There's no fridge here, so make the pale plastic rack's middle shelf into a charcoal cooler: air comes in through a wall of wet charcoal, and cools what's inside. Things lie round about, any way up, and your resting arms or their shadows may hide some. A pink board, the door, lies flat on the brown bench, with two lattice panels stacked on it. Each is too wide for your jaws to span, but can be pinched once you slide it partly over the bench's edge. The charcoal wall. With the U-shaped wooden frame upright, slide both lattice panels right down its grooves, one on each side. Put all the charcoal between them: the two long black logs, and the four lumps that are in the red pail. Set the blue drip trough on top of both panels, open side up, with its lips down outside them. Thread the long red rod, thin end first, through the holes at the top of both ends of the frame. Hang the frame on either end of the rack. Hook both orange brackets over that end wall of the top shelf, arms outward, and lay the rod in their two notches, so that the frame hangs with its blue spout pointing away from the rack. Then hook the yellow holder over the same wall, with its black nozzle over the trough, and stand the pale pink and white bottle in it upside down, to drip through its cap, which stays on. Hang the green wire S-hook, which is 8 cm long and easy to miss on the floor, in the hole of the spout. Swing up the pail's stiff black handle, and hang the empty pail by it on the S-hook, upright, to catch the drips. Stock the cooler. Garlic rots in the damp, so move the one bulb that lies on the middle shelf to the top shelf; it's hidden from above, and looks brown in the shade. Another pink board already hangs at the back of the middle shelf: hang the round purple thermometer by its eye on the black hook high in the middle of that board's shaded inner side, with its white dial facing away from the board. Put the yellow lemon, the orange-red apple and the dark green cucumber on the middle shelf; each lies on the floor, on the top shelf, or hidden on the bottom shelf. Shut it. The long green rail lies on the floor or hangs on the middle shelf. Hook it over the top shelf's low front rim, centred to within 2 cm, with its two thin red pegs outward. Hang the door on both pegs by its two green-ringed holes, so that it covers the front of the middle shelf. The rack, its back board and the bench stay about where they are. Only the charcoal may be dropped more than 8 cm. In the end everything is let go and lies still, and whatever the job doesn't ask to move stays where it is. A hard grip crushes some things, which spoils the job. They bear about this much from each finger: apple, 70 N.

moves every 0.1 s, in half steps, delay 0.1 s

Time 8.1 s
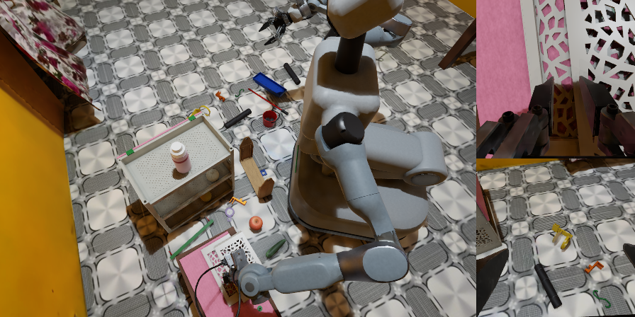C560 R528712533419556484479497598102e668684502 L490790281465592518588526540024e597683276

L520496513495506522500
L524500515497504519500
L520496513495506522500
L529500513496506521500
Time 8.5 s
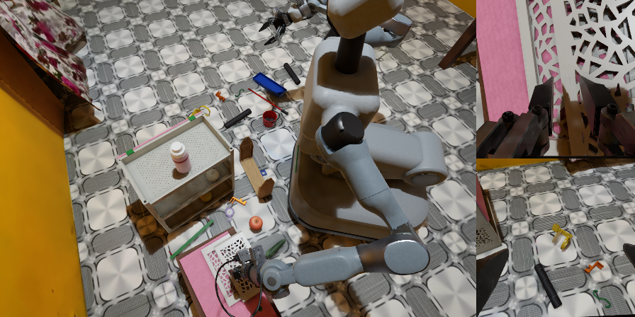C560 R528712533419556484479497598102e668684502 L494789283450585516584542535024e611685282

L522500509498504513500
L521502511498504513500
L523500512495504518500
L536506514496504516500
